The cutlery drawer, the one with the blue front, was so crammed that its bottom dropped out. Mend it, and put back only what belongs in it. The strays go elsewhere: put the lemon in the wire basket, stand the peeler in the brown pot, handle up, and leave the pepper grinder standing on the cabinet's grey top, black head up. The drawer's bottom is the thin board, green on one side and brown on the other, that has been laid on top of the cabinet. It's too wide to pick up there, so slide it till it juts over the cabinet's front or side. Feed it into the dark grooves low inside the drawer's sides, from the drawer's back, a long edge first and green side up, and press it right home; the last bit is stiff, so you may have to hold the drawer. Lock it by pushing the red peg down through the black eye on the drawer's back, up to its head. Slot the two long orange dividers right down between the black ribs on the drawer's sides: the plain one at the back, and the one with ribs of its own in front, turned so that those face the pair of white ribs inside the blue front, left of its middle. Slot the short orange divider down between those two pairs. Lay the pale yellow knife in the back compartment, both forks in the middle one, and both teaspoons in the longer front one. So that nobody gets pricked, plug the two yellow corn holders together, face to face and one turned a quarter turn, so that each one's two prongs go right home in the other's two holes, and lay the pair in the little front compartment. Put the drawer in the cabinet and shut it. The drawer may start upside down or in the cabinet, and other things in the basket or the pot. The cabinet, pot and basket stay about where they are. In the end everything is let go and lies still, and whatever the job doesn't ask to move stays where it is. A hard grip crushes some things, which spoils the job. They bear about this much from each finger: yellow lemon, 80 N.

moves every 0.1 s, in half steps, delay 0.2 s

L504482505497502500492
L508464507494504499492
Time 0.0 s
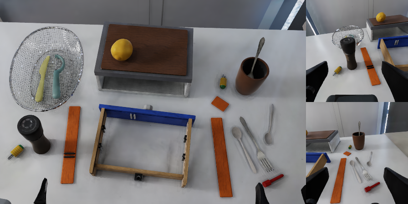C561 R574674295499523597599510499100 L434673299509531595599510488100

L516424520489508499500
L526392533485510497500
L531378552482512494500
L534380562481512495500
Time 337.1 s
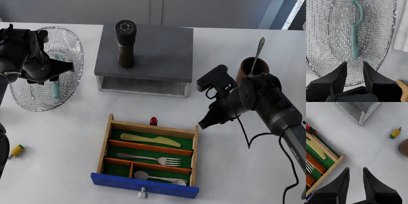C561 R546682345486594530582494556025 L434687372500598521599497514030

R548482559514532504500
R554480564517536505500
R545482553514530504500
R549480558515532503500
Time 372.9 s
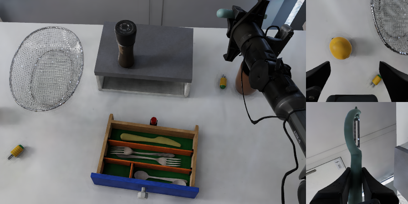C561 R553640394490527596468590471020 L390688351507597523600492502090

R552538510466506535490 L468512515503500507500
R546542507466504538490 L480508511
R534544501467498539490 L491506508
R526544497468494541490 L493506508
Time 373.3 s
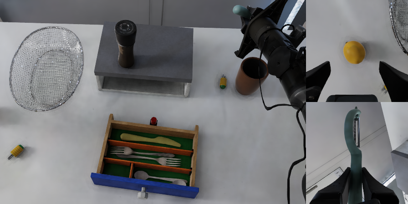C561 R563644396490539591452579461020 L383689353502597524600497504090

R517542492471490541490 L495508507
R511538488473488543490 L495506507
R506532485475486543490 L495508507
R503528482478484543490 L495508507
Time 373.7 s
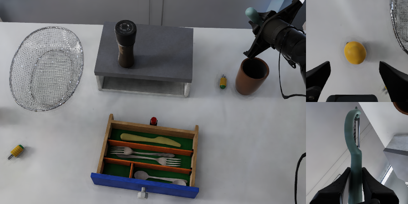C561 R570649396479550584436558449020 L383689353502597524600497504090

R501522479481484543490 L495508507
R497516477482482545490 L495508507
R497508474486480547490 L495508507
R497504474491480546490 L497506505
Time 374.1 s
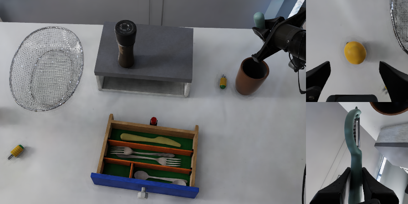C561 R573653394462552576428535440020 L383689353502597524600497504090

R494502479493484533490 L498502504
R493500482497488528490
R493500482497488525490
R495500481497488528490
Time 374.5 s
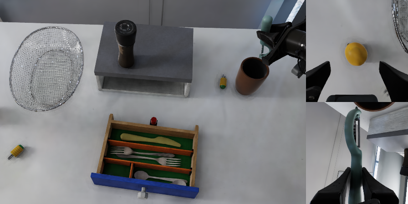C561 R575653391446546571427516434020 L383690353502597525600498503090

R496506483496490524490
R497510484495490522490
R495512484495490519490
R494512487494492515490
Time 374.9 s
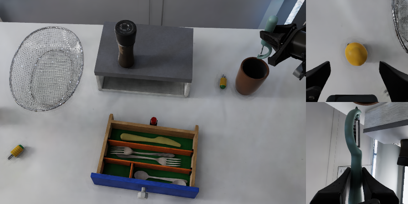C561 R576652389439539569427507432020 L383690353502597525600498503090

R492510491496494511490
R491510492498496507490
R489510493497496505490
R491510492497496505490
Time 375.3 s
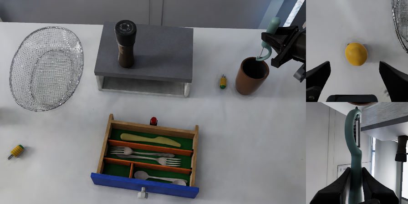C561 R576652388436536567428503430020 L382690353501597525600498503090

R492508493497496505490
R491508495497496505490
R489508493497496505490
R492508493497496505490
R489508493497496505490
R489508493497496505490
R492508493497496505490
R492508493497496505490
R489508493497496505490
R489508493497496505490
R492508493497496505490
R492508493497496505490
R491508495497496505490
R489508493497496505490
R489508493497496505490
R489508493497496505490
R491508495497496505490
R489508493497496505490
R492508493498496504490
R493508495
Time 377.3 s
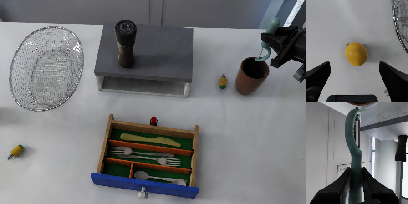C561 R576652388435536567429502430020 L382690353501597525600498503090

R493506495
R493506495
R492514493498496504490 L498510501
R491522492499496506490 L500520503
R492540493501496507490 L501546507
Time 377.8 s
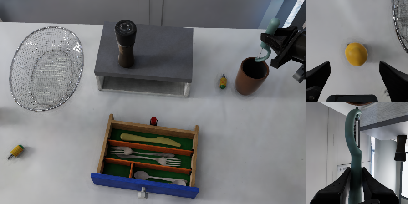C561 R576653388435536567429502430020 L382690354501597525600498503090

R493556495502496506490 L503568507
R496570498 L506582508
R496578498 L512586508
R497580500 L515570509
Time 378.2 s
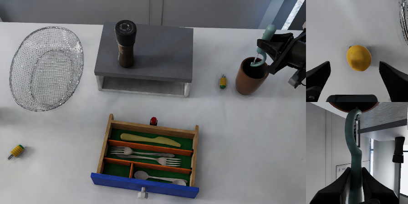C561 R575659387433534566430500429020 L381697355500597526600499503090

R497580500 L513556507
R498578501 L512536503
R498578501 L510524500
R498566501 L510516497
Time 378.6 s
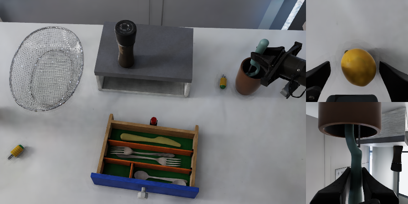C561 R574672387432533565431500428020 L381707356500597525600499503090

R497554500 L510510497
R497536500 L512508496497500497493
R496524501 L512508496497500497493
R494514499 L512508496497500497486
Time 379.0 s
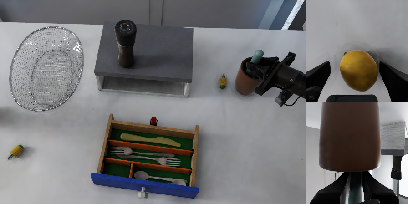C561 R575682387432533565431500428020 L381709357500597526600499503089

R494510499 L511508494497498497486
R494508499 L511506494497498497486
R494508499 L511506494499500498486
R494506499498498501522 L509506495499500498486
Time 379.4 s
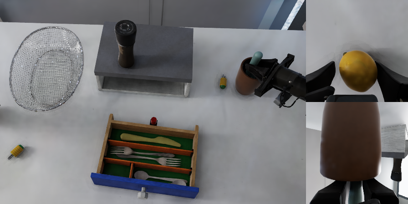C561 R575683387432533566430500428020 L382709357500597525600499503070

R494506499498500501522 L508506494497498497486
R494506499498500501517 L508506494497498497486
R494506499 L508506494499498498486
R493506498 L508504494499498498486
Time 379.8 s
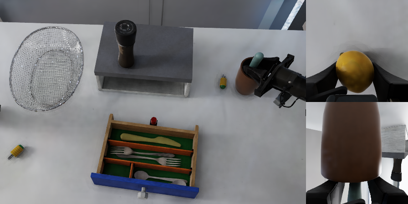C561 R575683387432533566430500428039 L382709357500597525600499502055

R493506498 L508504494497498497493
R493506498 L508504494497498497493
R493506498 L508494494497498497493
R495506497 L508482494
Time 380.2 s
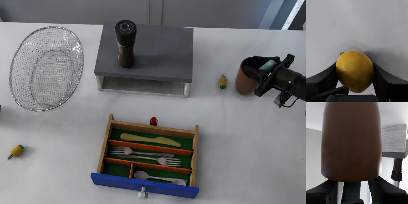C561 R575683387432532566430500428040 L382709357500597525600499502054

R500496490 L512456496
R507484484 L515430496
R523458471 L531412506
R536436458 L547406517
R530440461 L566420521
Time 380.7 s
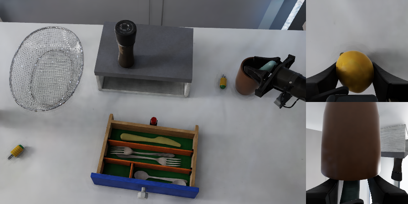C561 R576682386433533566430500429040 L383704356501597524600498503054

R519454469 L577436523
R507472477 L575450520
R499486483 L576458521502498499490
R497492487 L578460524
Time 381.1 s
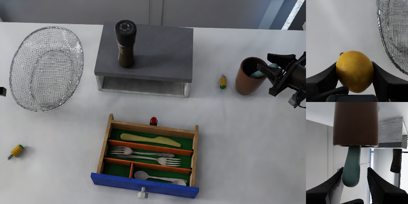C561 R581674382433532567429501429040 L392694361501597524600499503054

R497496490 L577462526
R497496490 L580466526
R497496493 L581470527
R498496494 L580476526500498497490
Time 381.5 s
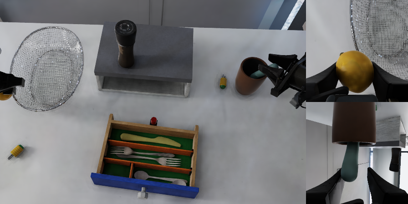C561 R581673381433532566430500429040 L405690366501597524600499502054

R498496494 L554484516
R499496496 L544494511
R499496496 L542498510
R499496496 L539498510
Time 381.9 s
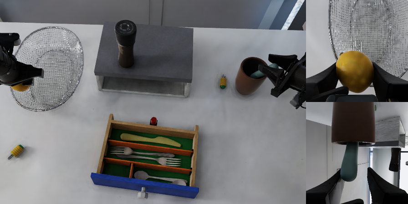C561 R581673381432533566430500429040 L416687370501597526600498502054

R497496497 L539496510
R497496497 L533494507
R500498497 L525494506
R497498497 L517494502
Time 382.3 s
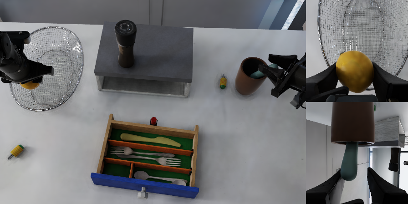C561 R581673381432533566430500428040 L422687372501597525600498502054

L514494502
L517496502
L520496502
L520496502
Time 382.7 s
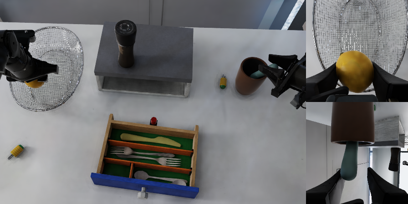C561 R581673381432533566430500428040 L424687374501597525600498503054

L516496500
L510494500
L506494498
L503492497
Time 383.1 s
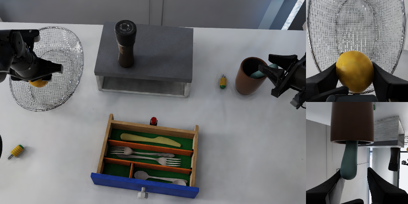C561 R581672380432533566430500428040 L427688374501597525600498503054

L505492496
L505492496
L503494495
L503492495
L503494495
L502494496
L502492496
L502492496
L503494495
L503494495
L502494496
L502492496
L502494496
L503494497
L503492495
L502492496
L502492496
L503492495
L502492496
L502494496
L503492495
L502492496
R501492502 L503504497
R500482500 L505514496
R497470500500498497500 L503538497
R494458502502498493500 L503558497
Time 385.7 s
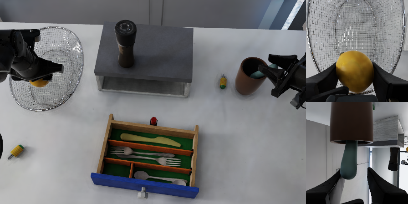C561 R581672380432533566430499428040 L427688375501597525600498503054

R484460505507498484500 L504570499
R476468509510498477500 L504572499
R468486511515498467500 L506558501
R464502513517498461500 L506544501
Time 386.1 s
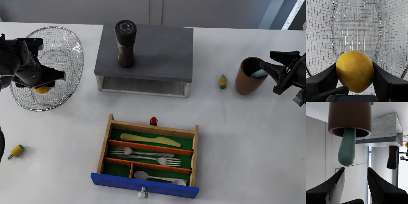C561 R580667379432535565431502427040 L427698374501597524600498503054

R465514510519496454500 L506526501
R466520509518496452500 L504514499
R469522507518494452500 L504506499
R472522507520494451500 L504502499
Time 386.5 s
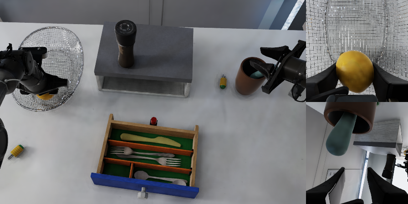C561 R572666380438542566436521426040 L427705374500597524600499503054

R477522506520494451500 L506500498
R478524505518494449500 L505500496
R483524504518494449500 L506498498502500499520
R485524504518492449500 L506498498500500500520
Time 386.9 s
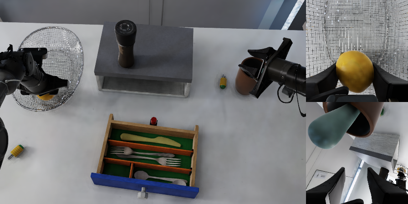C561 R566669380446551567448543426040 L427706374500597524600499503054

R490522503518492449500 L505498496500500500512
R491522502518490449500 L505498496
R494522502518490449500 L506498495
R494522502518490449500 L506498495
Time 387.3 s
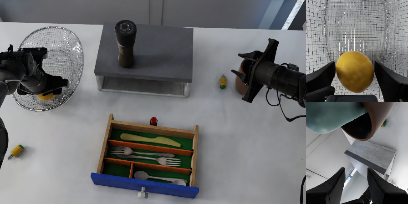C561 R561673379455557569466560428040 L427706374500597525600499503072

R497522503518490449500 L505482493
R500520503517490448500 L505466491
R503518503517490451500 L505440483
R505516503515490455500 L505418481
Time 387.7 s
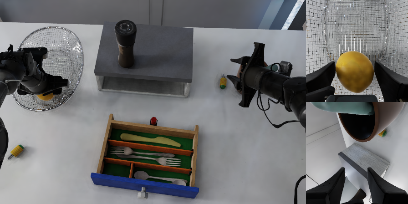C561 R558677378465561571487571431040 L427706374500597525600499503072

R507512505513492462500 L505416481
R507512505513492462500 L503414475499502498500
R505514503512490457500 L499416467496504498500
R508510504511492463500 L499434470
